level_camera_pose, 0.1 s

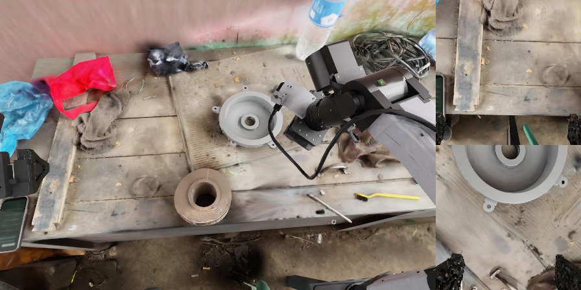R 188 512 288, -11 94 33, 55 -22 80, 69. L -346 408 141, -4 90 44, 100 0 8, 94. Camera 704, 0 91 42, 100 0 0
R547628322489594533555478580069 L414602285496590544600500508094

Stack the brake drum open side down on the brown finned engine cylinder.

R540635323491594532541475588068
